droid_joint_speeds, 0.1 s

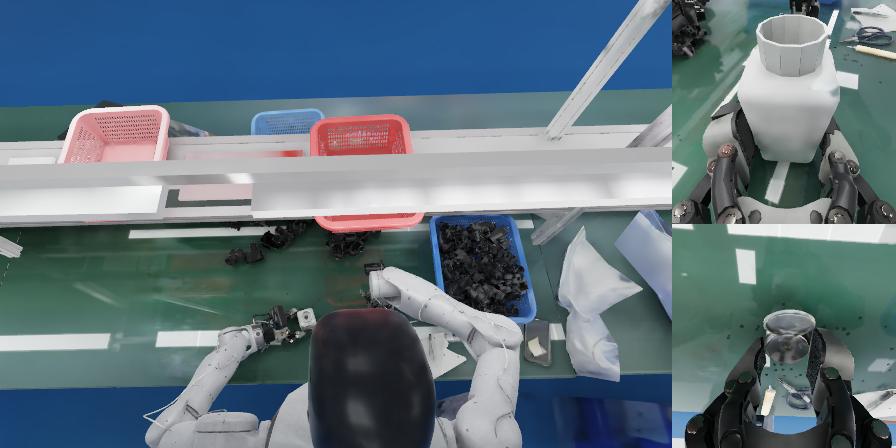R joints -27 -61 7 -84 -15 51 70, 389 -116 23, 0 0 -100, 8 -100 0, 40. L joints 80 -51 -54 -72 89 -40 43, 331 139 48, 33 -93 -17, -94 -34 0, 56. Camera 64 23 1325, 44 1 -90, -1 -100 -2

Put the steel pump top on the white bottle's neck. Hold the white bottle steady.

[-0.01, 0.00, 0.00, -0.02, 0.00, 0.02, -0.01, 0.75, -0.02, 0.00, 0.00, 0.02, 0.01, 0.00, 0.01, 0.84]
